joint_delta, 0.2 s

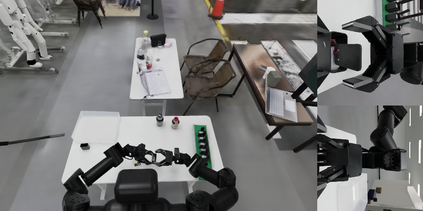R joints -41 -53 87 -84 -54 -35 40, 383 -78 167, 12 99 -9, 99 -13 0, 75. L joints -32 29 -56 -91 16 16 -53, 390 -59 119, -13 -85 -52, -99 15 0, 55. Camera -62 -56 1307, 62 -4 -78, -3 -100 3

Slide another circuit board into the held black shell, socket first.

R441449513401537630450501 L500500500500500500500459
